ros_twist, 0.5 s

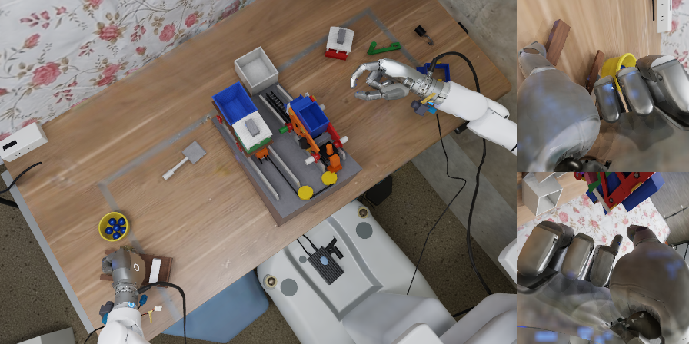R 499 -180 263, 18 95 -26, -98 18 0, 12, tips -57 -150 233, -54 -168 233, -29 -143 139, -8 -143 134, 11 -149 126. L 522 575 27, 53 59 -61, 75 -66 1, 80, tips -76 123 221, -78 221 221, -33 153 124, -12 156 120, 8 161 112. Camera 275 271 1205, 20 -14 -97, -58 -81 0

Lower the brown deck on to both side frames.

right_twist: {linear: {x: 0.000, y: 0.000, z: 0.000}, angular: {x: 0.00, y: 0.00, z: 0.00}}
right_gripper: {position: 0.014}
right_thumb: {thumb_x: 0.000, thumb_y: 0.000, thumb_z: 0.000}
right_index: {index_x: 0.000, index_y: 0.000, index_z: 0.000}
right_middle: {middle_x: 0.000, middle_y: 0.000, middle_z: 0.000}
right_ring: {ring_x: 0.000, ring_y: 0.000, ring_z: 0.000}
right_little: {little_x: 0.000, little_y: 0.000, little_z: 0.000}
left_twist: {linear: {x: -0.003, y: 0.001, z: 0.083}, angular: {x: 0.00, y: 0.00, z: 0.00}}
left_gripper: {position: 0.037}
left_thumb: {thumb_x: 0.000, thumb_y: 0.000, thumb_z: 0.000}
left_index: {index_x: 0.000, index_y: 0.000, index_z: 0.000}
left_middle: {middle_x: 0.000, middle_y: 0.000, middle_z: 0.000}
left_ring: {ring_x: 0.000, ring_y: 0.000, ring_z: 0.000}
left_little: {little_x: 0.000, little_y: 0.000, little_z: 0.000}
